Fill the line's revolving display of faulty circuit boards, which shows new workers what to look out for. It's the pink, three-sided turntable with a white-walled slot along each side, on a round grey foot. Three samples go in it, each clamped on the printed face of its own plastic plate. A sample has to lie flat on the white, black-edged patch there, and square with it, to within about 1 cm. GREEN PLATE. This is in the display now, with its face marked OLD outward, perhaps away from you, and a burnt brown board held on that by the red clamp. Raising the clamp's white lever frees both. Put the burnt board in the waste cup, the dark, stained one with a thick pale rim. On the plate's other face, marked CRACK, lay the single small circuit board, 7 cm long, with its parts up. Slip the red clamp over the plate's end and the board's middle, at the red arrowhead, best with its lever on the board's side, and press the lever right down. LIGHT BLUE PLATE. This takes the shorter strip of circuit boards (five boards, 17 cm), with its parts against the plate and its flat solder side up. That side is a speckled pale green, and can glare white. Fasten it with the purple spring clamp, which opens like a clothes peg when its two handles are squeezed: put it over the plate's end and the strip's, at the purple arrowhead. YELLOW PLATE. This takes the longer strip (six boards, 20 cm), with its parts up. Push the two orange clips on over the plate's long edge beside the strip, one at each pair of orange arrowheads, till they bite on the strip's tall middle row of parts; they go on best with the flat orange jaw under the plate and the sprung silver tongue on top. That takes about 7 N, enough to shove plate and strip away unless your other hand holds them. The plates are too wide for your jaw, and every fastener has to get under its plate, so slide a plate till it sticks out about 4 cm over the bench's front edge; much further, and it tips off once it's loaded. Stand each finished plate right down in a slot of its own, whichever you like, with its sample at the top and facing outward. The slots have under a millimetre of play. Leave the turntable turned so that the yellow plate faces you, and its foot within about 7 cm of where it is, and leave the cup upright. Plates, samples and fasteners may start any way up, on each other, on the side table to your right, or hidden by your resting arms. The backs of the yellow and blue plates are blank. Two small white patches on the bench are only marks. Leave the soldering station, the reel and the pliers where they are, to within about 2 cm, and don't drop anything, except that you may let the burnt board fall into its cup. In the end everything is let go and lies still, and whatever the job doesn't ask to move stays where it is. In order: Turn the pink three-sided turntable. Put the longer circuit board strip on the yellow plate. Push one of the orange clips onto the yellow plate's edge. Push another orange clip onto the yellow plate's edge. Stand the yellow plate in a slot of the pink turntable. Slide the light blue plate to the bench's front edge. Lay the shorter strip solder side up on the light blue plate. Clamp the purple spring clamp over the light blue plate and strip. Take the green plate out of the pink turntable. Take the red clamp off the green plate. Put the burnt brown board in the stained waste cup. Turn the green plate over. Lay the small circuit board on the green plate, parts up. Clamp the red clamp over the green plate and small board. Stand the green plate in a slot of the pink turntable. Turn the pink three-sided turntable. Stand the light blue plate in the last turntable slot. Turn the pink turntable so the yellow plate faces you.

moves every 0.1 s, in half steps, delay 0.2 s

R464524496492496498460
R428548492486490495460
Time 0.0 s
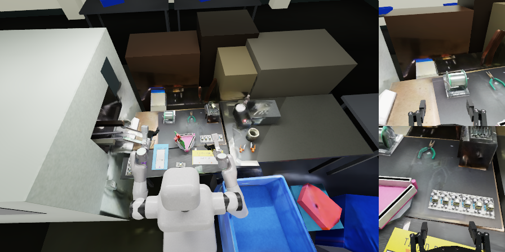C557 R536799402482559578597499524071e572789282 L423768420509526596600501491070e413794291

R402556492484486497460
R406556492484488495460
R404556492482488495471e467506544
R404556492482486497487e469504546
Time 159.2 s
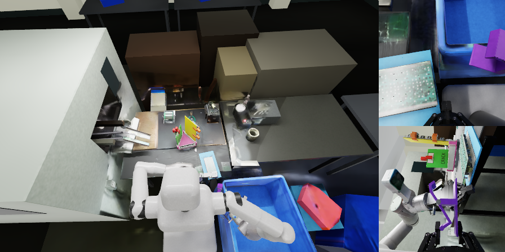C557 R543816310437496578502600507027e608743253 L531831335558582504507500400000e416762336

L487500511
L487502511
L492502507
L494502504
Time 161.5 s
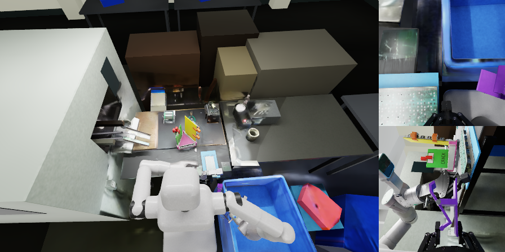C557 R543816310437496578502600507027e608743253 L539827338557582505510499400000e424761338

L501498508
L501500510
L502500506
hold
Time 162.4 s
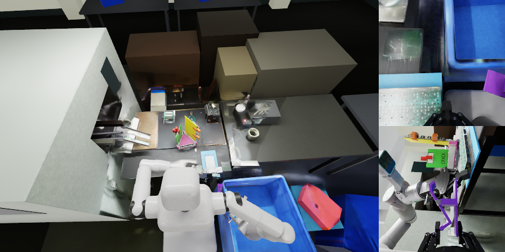C557 R543816310437496578502600507027e608743253 L539827340557582505509500400000e423760339

L468436494
R489526517496478498490e499514508 L444438533502482500530
R478554535494456498490e502534530 L426446561502466502530e436478494
R483558553498452498490 L417452571500460502524e432472492
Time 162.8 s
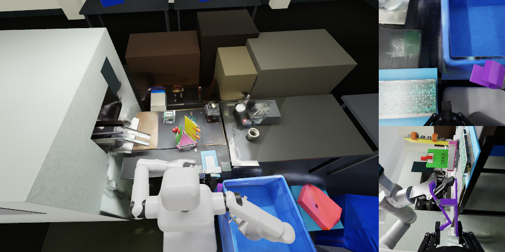C557 R541818309432498573501600505027e608746255 L532816340556582508514500401006e417758339

R483556555500454500490 L417448577502462502507
R492532540502474500490 L417450575502460502500
R498508526504494498490 L417450575502460500500
R498498504 L419450573502460498500e443458486
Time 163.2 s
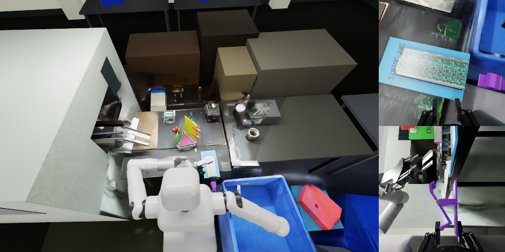C557 R538828317414499551501600503027e608752261 L515807354549584523541500409030e405753336

L417450575504460498500e445454487
L415450577506460498500
Re495502492 L417450575504460496500
Re495504490 L417450575504460494500
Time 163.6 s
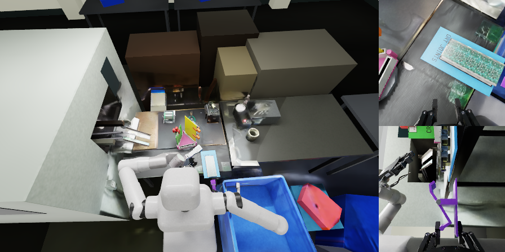C557 R537828318414499550501600503027e607754262 L499798368542583537565501424030e395747333

L417450575506460494500
L415450573506460494500
L415450573506460492500
L419452571509462491500
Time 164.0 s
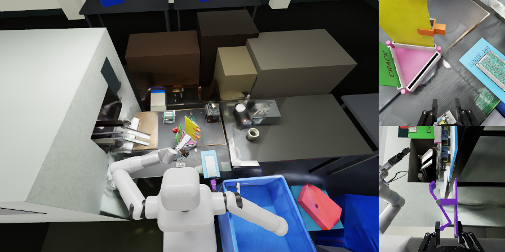C557 R538828318414499550501600503027e607754261 L483788383533580550584500445030e387743329

L422456567509466491500
L434464554506472492500
L445468547504476494500e485476489
L470482524502486496500e492480496
